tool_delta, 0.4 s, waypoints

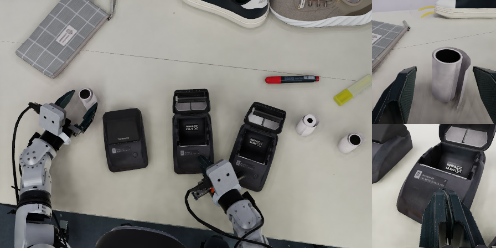R 35 871 218, -49 30 82, 86 0 51, 0. L -237 873 359, 49 11 86, 87 -1 -49, 59. Camera 915, 0 95 33, 100 0 0

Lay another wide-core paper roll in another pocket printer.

R486499501500499501500 L494503509499499500497
